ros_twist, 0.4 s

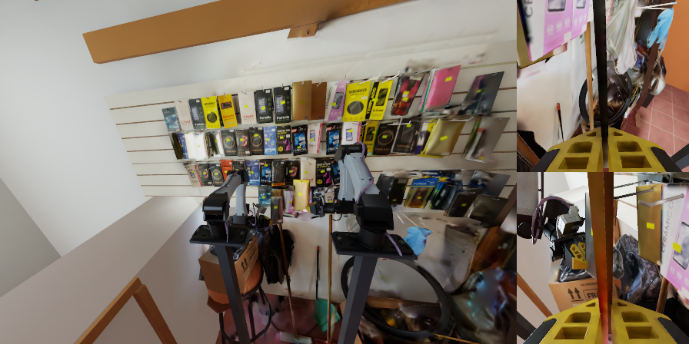R 335 -112 176, 31 93 -21, 92 -34 -18, 4. L 340 101 64, 31 -92 -23, -89 -36 26, 2. Camera -411 1 694, 91 18 -37, 16 -98 -8

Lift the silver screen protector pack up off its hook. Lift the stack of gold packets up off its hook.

right_twist: {linear: {x: 0.028, y: -0.095, z: 0.156}, angular: {x: 0.00, y: 0.00, z: 0.01}}
right_gripper: {position: 0.000}
left_twist: {linear: {x: -0.017, y: -0.027, z: 0.064}, angular: {x: 0.02, y: 0.04, z: 0.07}}
left_gripper: {position: 0.000}
